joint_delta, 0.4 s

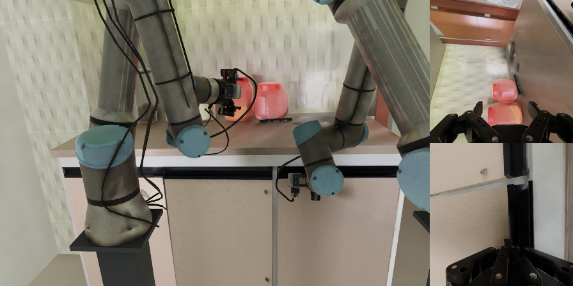R joints 125 -56 133 -46 125 -70, 387 -132 555, 90 -7 -42, 42 -5 91, 0. L joints 23 -75 153 -243 -52 -99, 437 110 853, 86 -46 -21, -19 10 -98, 88. Camera -581 55 1019, 94 14 -31, 12 -99 -6

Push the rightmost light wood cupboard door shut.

R551478524516543535540
